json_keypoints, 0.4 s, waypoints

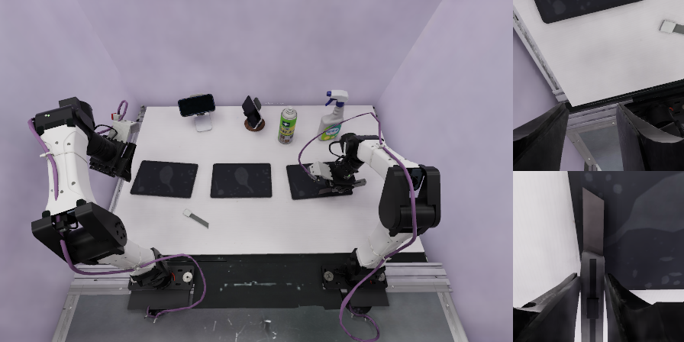R 305 -303 52, -2 19 -98, 100 4 -2, 23. L 257 406 231, 24 -8 -97, -29 -96 1, 45. Camera -112 9 857, 52 -1 -86, -1 -100 0
{"right": {"points": [307.8, -325.2, 170.1, 283.6, -303.6, 52.6, 326.2, -301.8, 51.9]}, "left": {"points": [228.9, 415.3, 347.2, 247.7, 374.6, 231.2, 266.8, 437.1, 230.8]}}

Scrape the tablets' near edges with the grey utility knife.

{"right": {"points": [302.5, -292.6, 177.9, 294.7, -267.1, 60.5, 314.7, -267.0, 60.9]}, "left": {"points": [229.1, 415.5, 347.1, 247.7, 374.3, 231.0, 267.0, 437.9, 230.6]}}
